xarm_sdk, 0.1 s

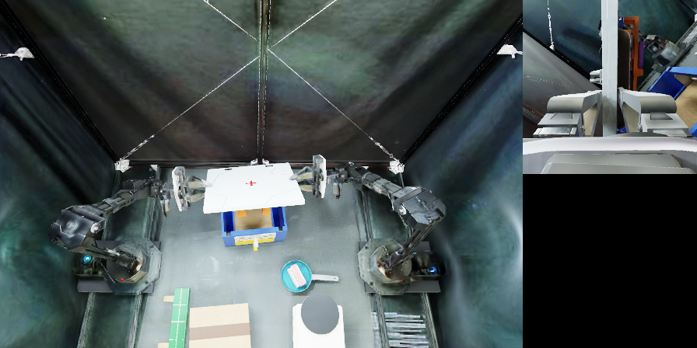R 231 -106 267, -29 95 14, -61 -7 -79, 15. L 204 169 267, -9 -99 14, -60 -6 -80, 15. Camera -223 18 1238, 45 -2 -90, 0 -100 2
right.set_servo_cartesian([231.3, -105.8, 267.0, -80.2, 36.5, 22.8])
right.set_gripper_position(210)
left.set_servo_cartesian([204.0, 169.4, 266.8, -80.0, -36.0, 168.8])
left.set_gripper_position(208)

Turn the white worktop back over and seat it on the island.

right.set_servo_cartesian([234.0, -106.0, 258.1, -83.3, 26.2, 21.2])
right.set_gripper_position(0)
left.set_servo_cartesian([204.4, 169.2, 258.1, -82.7, -25.4, 170.2])
left.set_gripper_position(0)
